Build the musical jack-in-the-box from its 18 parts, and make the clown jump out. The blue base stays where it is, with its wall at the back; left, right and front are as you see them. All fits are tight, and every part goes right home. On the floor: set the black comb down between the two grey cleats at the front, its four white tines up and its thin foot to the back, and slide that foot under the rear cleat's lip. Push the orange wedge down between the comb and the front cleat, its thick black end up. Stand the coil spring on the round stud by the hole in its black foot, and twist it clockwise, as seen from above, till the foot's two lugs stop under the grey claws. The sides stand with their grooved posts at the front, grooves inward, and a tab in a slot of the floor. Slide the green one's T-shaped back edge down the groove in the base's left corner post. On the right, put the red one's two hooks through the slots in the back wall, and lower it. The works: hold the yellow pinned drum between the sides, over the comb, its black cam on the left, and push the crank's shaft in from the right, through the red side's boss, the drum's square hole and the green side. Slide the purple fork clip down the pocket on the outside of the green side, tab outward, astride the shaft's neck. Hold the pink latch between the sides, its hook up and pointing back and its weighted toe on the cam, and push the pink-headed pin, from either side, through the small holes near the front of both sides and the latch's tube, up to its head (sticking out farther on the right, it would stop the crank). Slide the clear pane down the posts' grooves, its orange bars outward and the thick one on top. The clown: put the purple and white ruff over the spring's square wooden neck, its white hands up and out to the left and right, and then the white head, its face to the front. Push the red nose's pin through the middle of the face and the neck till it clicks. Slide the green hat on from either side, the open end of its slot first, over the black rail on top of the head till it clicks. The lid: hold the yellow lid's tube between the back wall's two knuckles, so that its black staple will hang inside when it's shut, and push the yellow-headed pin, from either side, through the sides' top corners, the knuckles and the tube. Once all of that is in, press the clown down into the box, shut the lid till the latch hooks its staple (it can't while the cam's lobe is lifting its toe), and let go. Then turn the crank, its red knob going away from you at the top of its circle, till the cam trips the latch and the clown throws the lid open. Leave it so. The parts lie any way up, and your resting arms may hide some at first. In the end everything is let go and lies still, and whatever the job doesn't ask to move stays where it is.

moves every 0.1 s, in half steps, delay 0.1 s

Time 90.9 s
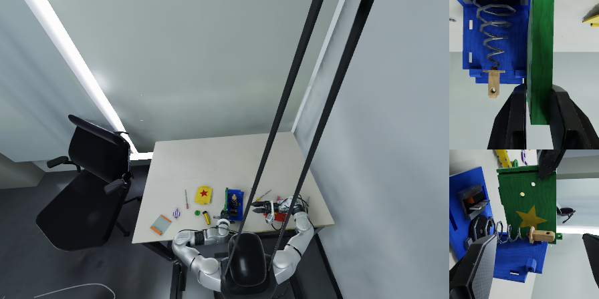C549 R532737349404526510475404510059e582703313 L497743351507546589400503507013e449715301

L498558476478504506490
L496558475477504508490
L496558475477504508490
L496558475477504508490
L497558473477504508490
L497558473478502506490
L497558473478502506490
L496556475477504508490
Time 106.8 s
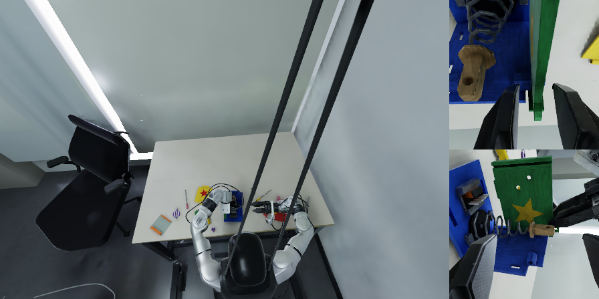C549 R532737349404526510475404510059e582703313 L497741369501589545400499503023e471697316

L500502510500496497495
L499500512
L497498508500498500495
L495496506502498501495
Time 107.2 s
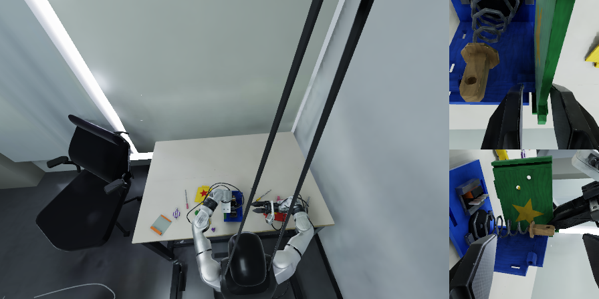C549 R532737349404526510475404510059e582703313 L498742370502590544400502502017e472697317

L495496504502498501495
L498496503502500501495
L498496503502500501495
L498496503502500501495
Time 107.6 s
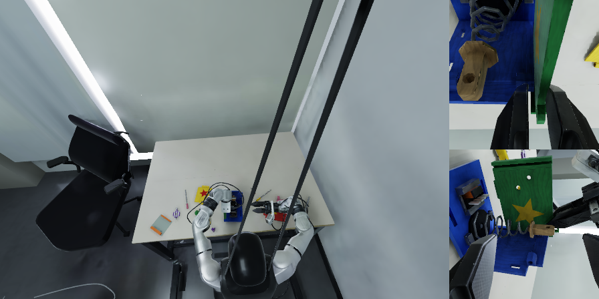C549 R532737349404526510475404510059e582703313 L498741370502590544400502501009e473697317

L499498502502500501495
L499498502502500501495
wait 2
L499502502500498500508
L498506499
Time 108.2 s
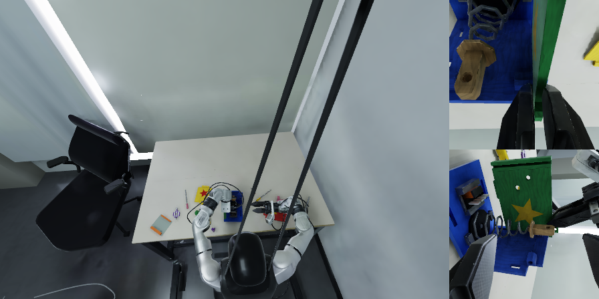C549 R532737349404526510475404510059e582703313 L498741371502590544400501502006e473697317

L498514499
L500520497
L498522499
L498522499
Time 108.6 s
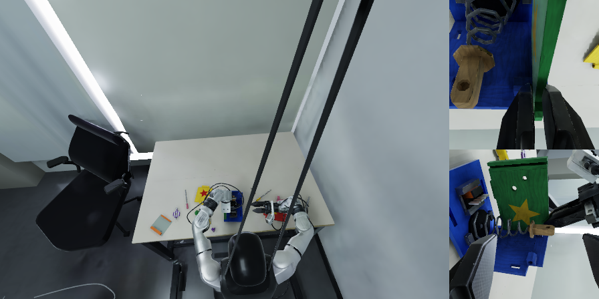C549 R532737349404526510475404510059e582703313 L498743371501589545400501501006e472698317

L497516498
L497516498
L497518498
L497516498
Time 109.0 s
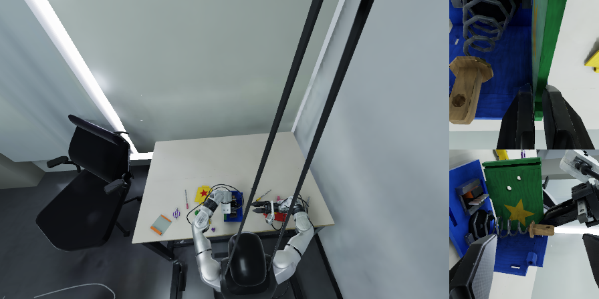C549 R532737349404526510475404510059e582703313 L498745371501589545400501501006e472699317

L497514498
L497516498
L497516498
L497516498
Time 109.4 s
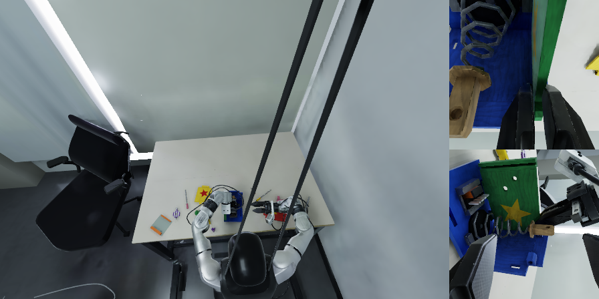C549 R532737349404526510475404510059e582703313 L498747371501589545400501501006e472700317

L497514498
L498512496
L498508496
L498508496
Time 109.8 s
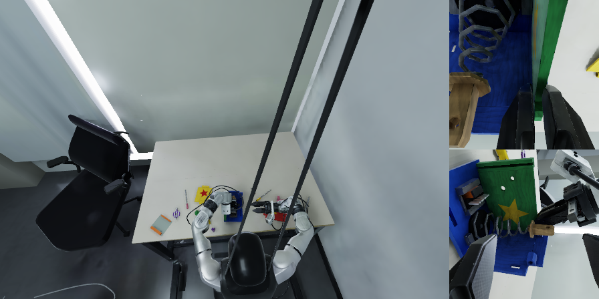C549 R532737349404526510475404510059e582703313 L498748371501589545400501501006e471700317

L498508496
L498508496
L498506496
L498506496
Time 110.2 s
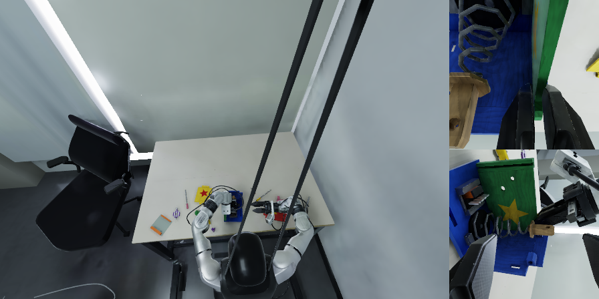C549 R532737349404526510475404510059e582703313 L498748371502589546400501500006e471700317

L498506496
L498506496
L500506497
L500506497
L500504497
L500504497
L500504497
L500504497
L500504497
L500504497
L500504497
L500504497
R510502497504500488486 L498504499497500500514
R516504495505500476486 L498502499498500499511
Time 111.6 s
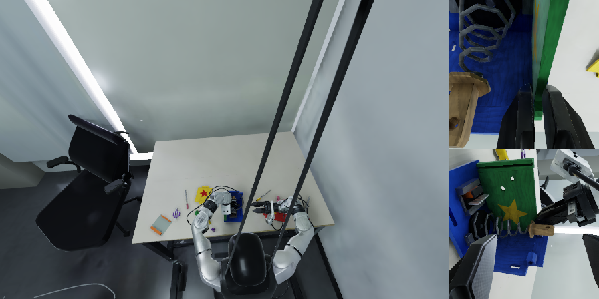C549 R533737349404527509474404510056e583703313 L497749370502589545400501501008e471701317

R529510491507500463492 L502486501501498498505
R537516490510500453500 L504470501
R547518490513504448500 L507460493
R550518492514508446500 L508452489
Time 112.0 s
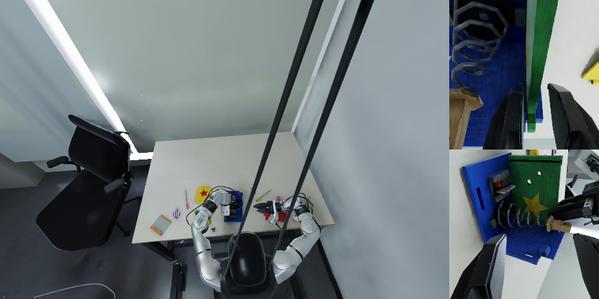C549 R539738348413548512452413504045e586697309 L496749369500590543400500500016e470701317

R556520494514512446500 L506440492505510496540
R555520493515514449500 L508434496508520496540
R560522492513516448500 L517436487510536497528
R559522491513514448500 L525444479511548498509
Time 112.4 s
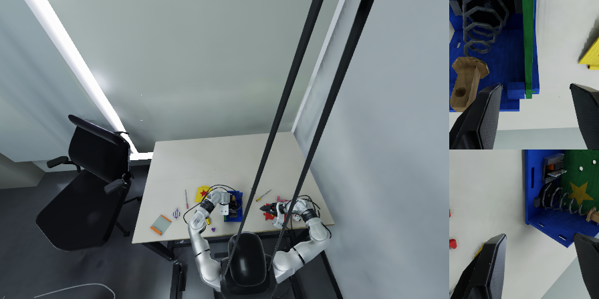C549 R550741347435572524426433501045e591691301 L496741367503589545400500507053e467697315

R557524492512514447500 L533464462513554502500
R564526494513514445500 L537480453515556503500
R567532499512516442500 L543498437515556503500
R571534505515516442500 L541508431516556505500
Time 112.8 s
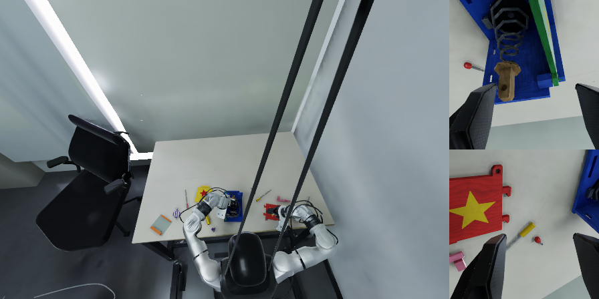C549 R560745346463586535409459504045e593688294 L500737360516587546407498536058e462695313

R575540515516518445500 L534512440515548503500
R584546521517520446500 L526510457515540503500
R576546525516520455500 L517500480510522500500
R562542523514518463500 L511492495508510499500
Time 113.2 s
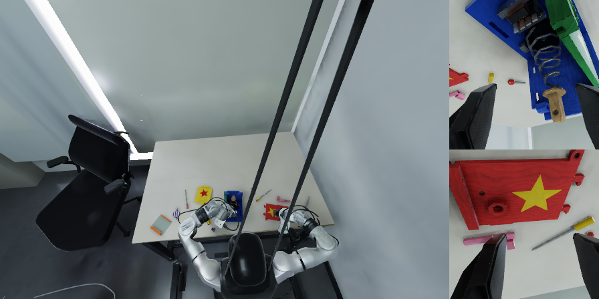C549 R573752348495589545401489512045e594689293 L505741350526585545420493560058e457698310

R538526515511510478500 L508488503
R521510508505504489500 L504490505
R510502503504500495500 L503490507
R507502500 L504490505
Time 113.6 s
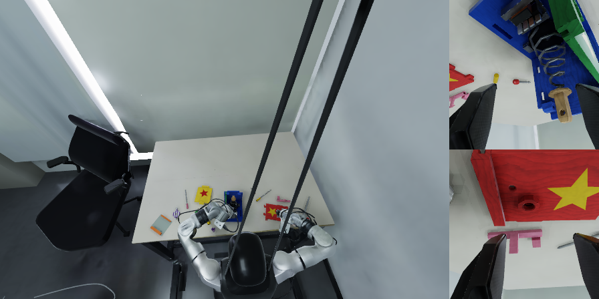C549 R578756350508587549402499518045e594691295 L505741349527585546422492562058e457698310

R507502500 L504492505
R506504499 L502494504
R504502498 L500496503
hold
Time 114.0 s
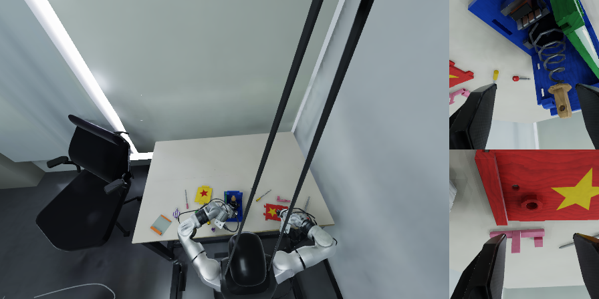C549 R579756350509586550402500517045e594691295 L506740349528584547422492562058e457698310

hold
hold
hold
R503520510500502500490
R504538518500502500490
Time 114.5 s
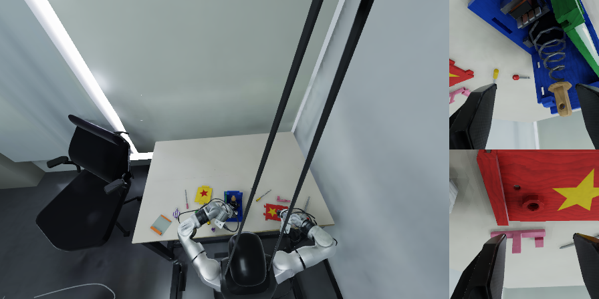C549 R579756350509586549402501517043e593691295 L506740350528584547422492562058e457698310

R511548525500502500495
R513546527
R512538524
R512528521
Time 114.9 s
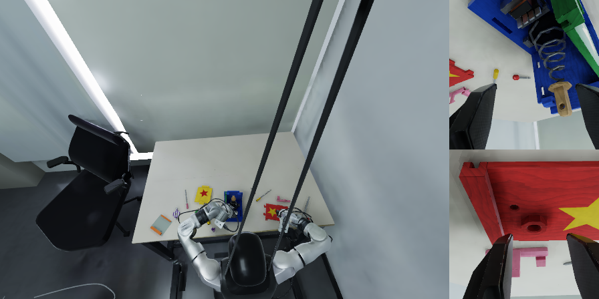C549 R580765353509587548402500518036e592695300 L506740350528584547422492562058e457698310

R510520517
R507520515
R504512508
R504504505
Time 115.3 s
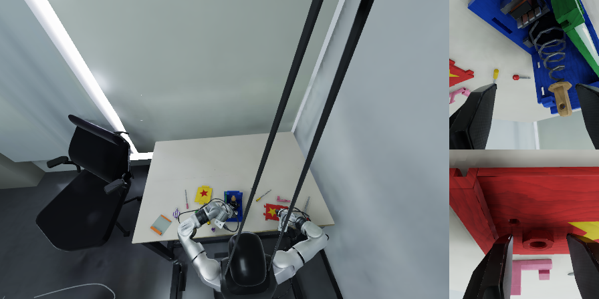C549 R580769356509587549402500518036e591698303 L506740350528584547422492562058e457698310

hold
hold
R501502498498500499473
R501502498498500499473
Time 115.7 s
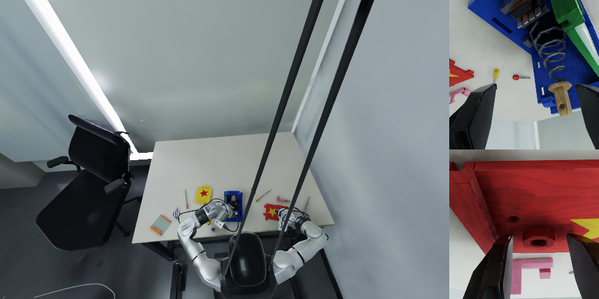C549 R580769357509586550402500518030e591699303 L506740350528584547422492562058e457698310

R502502497498502499486
R501504496498500499488
R501504496498500499488
R500502497498500499488
R500494497
R500486497
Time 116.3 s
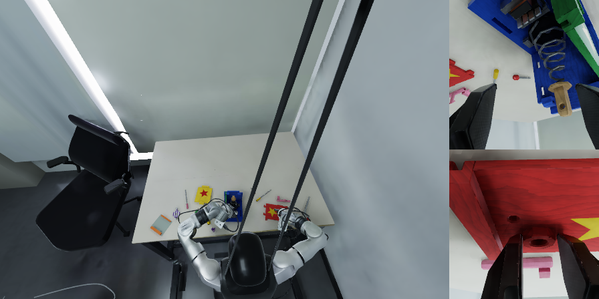C549 R580769357509586550402500518022e591698303 L506740350528584547422492562058e457698310

R501474498
R499462502
R495450506
R493442510505500504490
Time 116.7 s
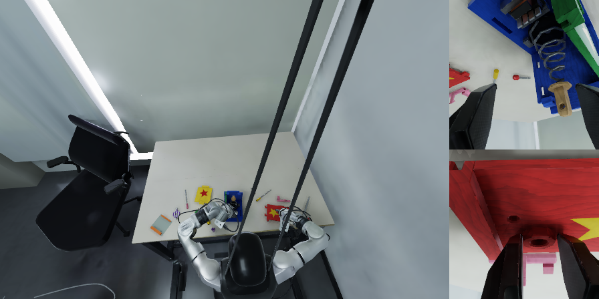C549 R582766355511587547402503518022e591696302 L506740350528584547422492562058e457698310

R492458511505500506490
R490476510505500506490
R490486510505500504490
R493486513506500505490
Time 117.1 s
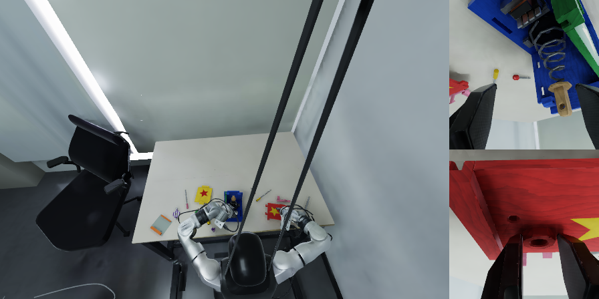C549 R582761355511588547402503518022e592694300 L506740350528584547422492562058e457698310

R495486514506502505490
R493486513506502505490
R496488512505502504490
R497492508
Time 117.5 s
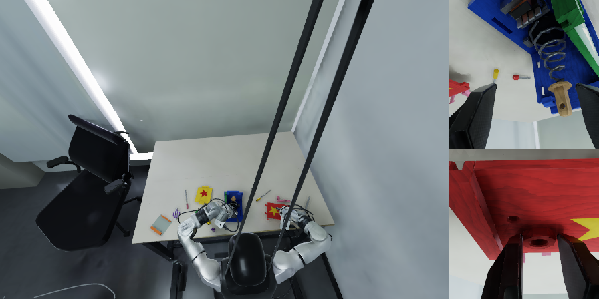C549 R581760356511587548402502518022e592694300 L506740350528584547422492562058e457698310

R499496504
hold
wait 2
R504502491494508505490
R510504483488516513490
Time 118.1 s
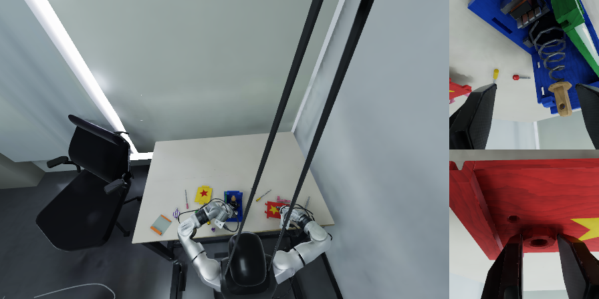C549 R581760356510587549402501519022e592694300 L506740350528584547422492562058e457698310

R500502473482526529490
R486500468478532541490
R457494471478534551490
R440490476480536555490
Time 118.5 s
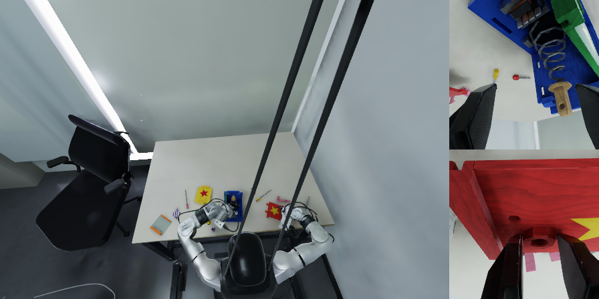C549 R580760352501592538407487535022e592693299 L506740350528584547422492562058e457698310

R425484480483536554490
R419482483481536553490
R413482481477536552490
R413482481472536552490
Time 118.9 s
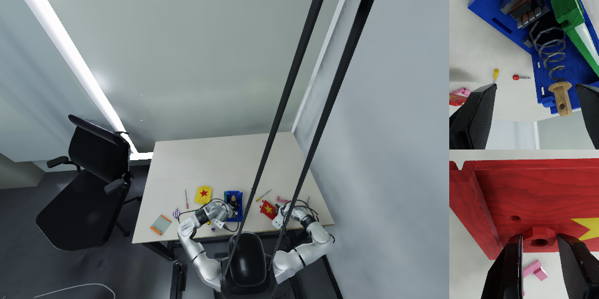C549 R568757349480593530425465556022e592692298 L506740350528584547422492562058e457698310

R411484480466534550490
R411484480464532550490
R413484481460528548490
R415484480458528548490
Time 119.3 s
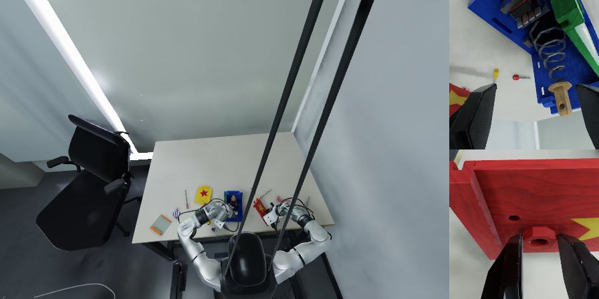C549 R554754346459589520450460577022e591694301 L506740350528584547422492562058e457698310

R417486484456526547490
R421488490454526546490
R419492496454524546490
R422494502456526547490
